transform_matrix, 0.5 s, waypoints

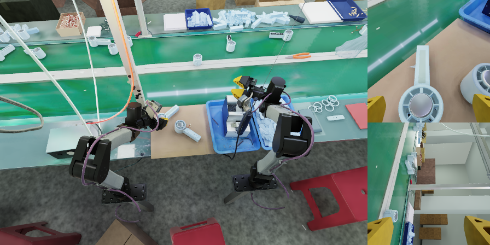R 402 -249 240, 52 85 -4, 4 3 100, 61. L 354 121 111, 57 -64 -51, -74 -68 4, 77. Camera -171 28 962, 48 -3 -88, -8 -100 -2
right matrix: -0.851 0.040 0.524 0.402 0.525 0.028 0.850 -0.249 0.019 0.999 -0.045 0.240; gripper: 0.061
left matrix: 0.369 -0.736 0.567 0.354 -0.357 -0.676 -0.645 0.121 0.858 0.036 -0.512 0.111; gripper: 0.077

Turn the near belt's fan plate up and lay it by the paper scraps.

done
